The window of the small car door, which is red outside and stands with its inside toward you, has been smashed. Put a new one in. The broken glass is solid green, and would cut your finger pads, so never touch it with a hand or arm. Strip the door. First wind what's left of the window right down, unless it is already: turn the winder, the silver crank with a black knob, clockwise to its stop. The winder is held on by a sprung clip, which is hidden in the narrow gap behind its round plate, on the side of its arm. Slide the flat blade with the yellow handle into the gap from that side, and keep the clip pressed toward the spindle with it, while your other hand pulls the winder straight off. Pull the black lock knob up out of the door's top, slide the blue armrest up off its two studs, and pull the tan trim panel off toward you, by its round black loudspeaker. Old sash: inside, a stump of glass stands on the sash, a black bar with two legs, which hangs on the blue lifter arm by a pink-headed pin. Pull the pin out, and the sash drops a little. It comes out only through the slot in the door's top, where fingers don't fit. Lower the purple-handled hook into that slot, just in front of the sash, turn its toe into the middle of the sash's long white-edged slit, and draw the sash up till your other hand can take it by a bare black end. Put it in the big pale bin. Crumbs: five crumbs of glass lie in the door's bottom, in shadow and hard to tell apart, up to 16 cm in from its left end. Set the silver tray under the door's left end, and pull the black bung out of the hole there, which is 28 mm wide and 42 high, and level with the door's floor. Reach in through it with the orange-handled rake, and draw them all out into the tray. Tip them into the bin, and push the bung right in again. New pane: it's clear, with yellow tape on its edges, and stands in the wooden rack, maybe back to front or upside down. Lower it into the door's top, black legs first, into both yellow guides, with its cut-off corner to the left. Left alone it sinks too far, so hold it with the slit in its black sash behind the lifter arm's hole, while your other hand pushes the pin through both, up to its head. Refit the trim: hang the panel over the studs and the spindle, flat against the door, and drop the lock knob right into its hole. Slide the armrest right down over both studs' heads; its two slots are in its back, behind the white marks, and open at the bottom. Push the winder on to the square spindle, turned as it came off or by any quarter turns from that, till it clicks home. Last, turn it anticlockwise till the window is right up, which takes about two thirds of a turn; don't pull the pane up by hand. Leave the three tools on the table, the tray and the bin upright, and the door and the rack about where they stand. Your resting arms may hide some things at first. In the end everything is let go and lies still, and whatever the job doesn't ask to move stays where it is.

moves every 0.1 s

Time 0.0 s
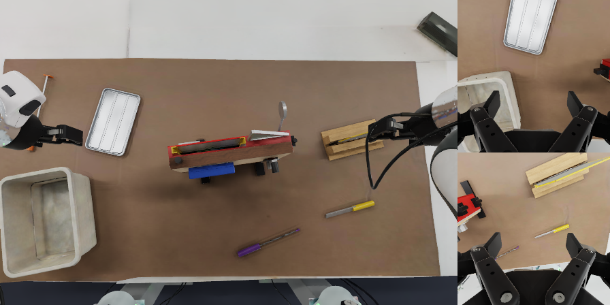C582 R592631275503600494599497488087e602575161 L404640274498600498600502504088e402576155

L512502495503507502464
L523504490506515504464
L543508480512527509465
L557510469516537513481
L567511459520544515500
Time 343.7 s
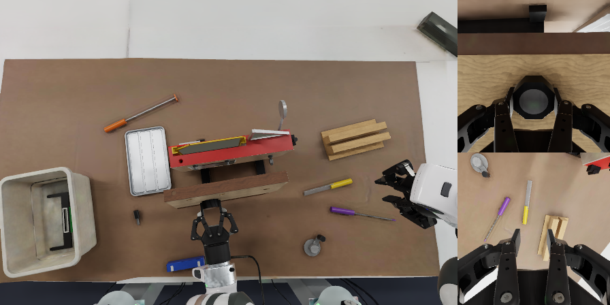C582 R591637248496600508460491591039e613574124 L490684240484515598401496484051e426580156

L525502531519501498490
L518494529516502497490
L512487527513503497490
L509483525511503496490
L508480516509503496490
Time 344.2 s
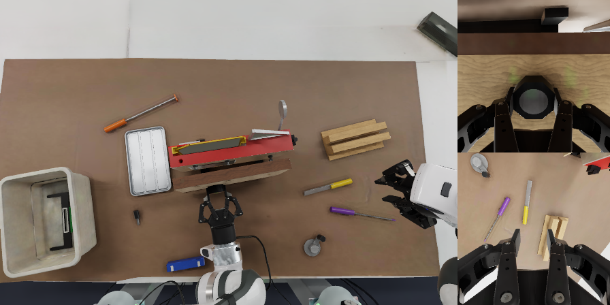C582 R591637248496600508460491591039e613574124 L492690251482505598402496482051e435589170

L508480508508504496490
L509481502508504496490
L509482500507504497490
L509483500507504497490
L509483500507504497490
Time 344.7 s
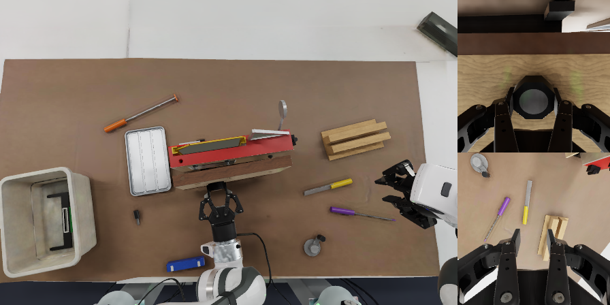C582 R591637248496600508460491591039e613574124 L493688252483504599401497483051e435589171

L506484499507503497490
L503488499505502498490
L501493499503501499490
L499496499
L497498500
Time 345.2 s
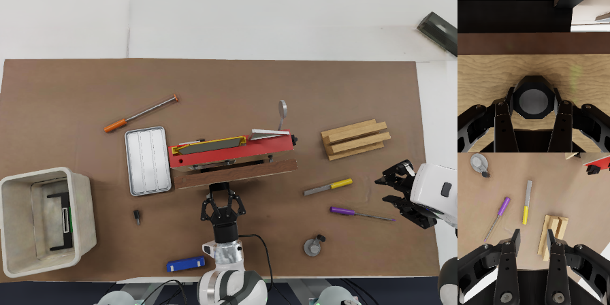C582 R591637248496600508460491591039e613574124 L495685252485499599401500485051e435589170

L497499500
L498499500
L498499499
L499499499
L499499499
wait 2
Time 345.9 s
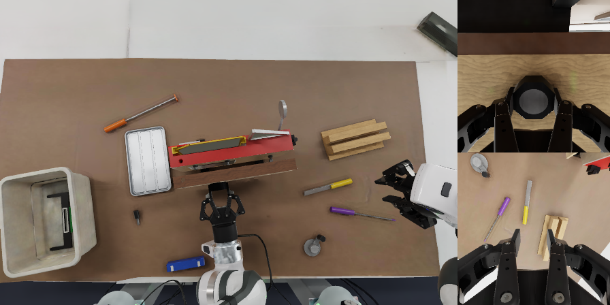C582 R591637248496600508460491591039e613574124 L494685252485499599401500485051e435589170

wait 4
L500501502
L500501505
L499501508
L498501511
L498501512499500501490
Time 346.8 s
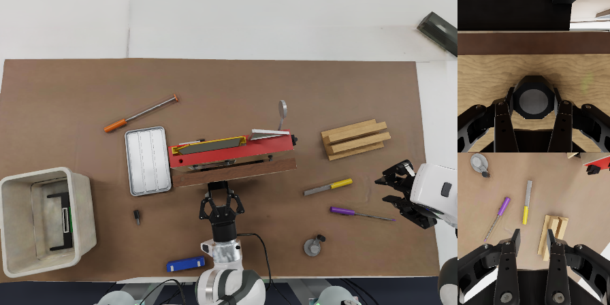C582 R591637248496600508460491591039e613574124 L494684253486498599401500486051e435589170

L498501513
L499501510
L500501508
L501502506
L501502505
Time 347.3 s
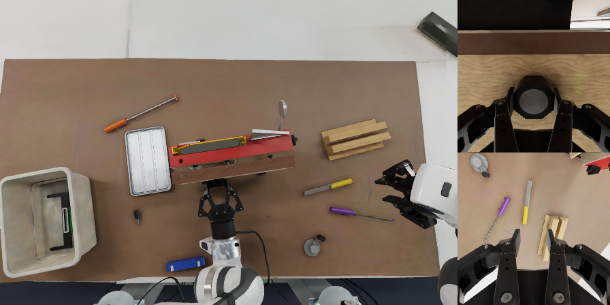C582 R591637248496600508460491591039e613574124 L493684255486497599401500486051e435589170

L501502505
L501501505
L501501507
L501500508
L501500508
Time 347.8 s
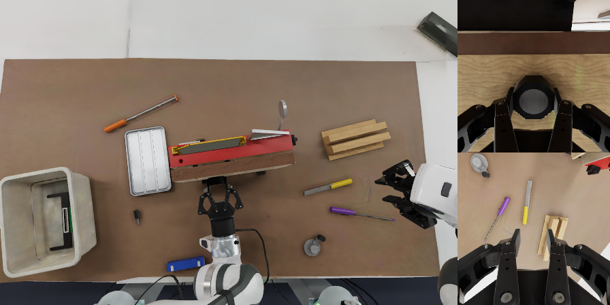C582 R591637248496600508460491591039e613574124 L493684257486499599401500486051e434589171

L501501508
L501501508
L501501508
L501502506
L501502504
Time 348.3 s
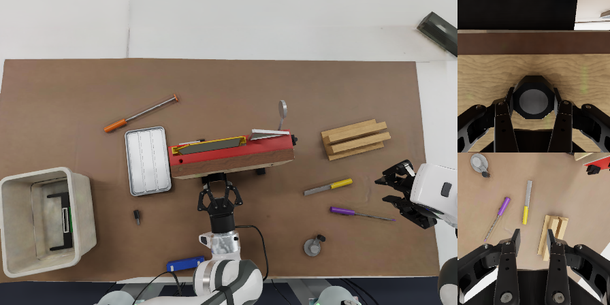C582 R591637248496600508460491591039e613574124 L493684259486499599401500486051e434589171

L501502502
L501502502
L501502502
L501502501
L501502501
L501503500
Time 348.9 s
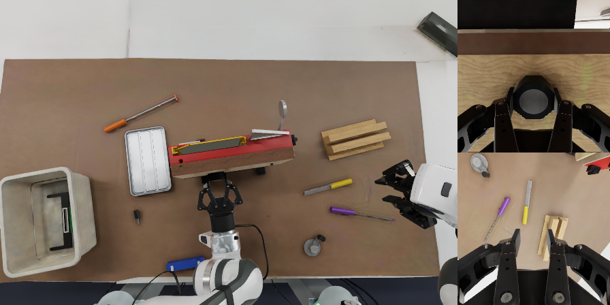C582 R591637248496600508460491591039e613574124 L493684260486499599401499486051e434589171

L501503500
L501503500
L501503500
L501502500
hold
hold
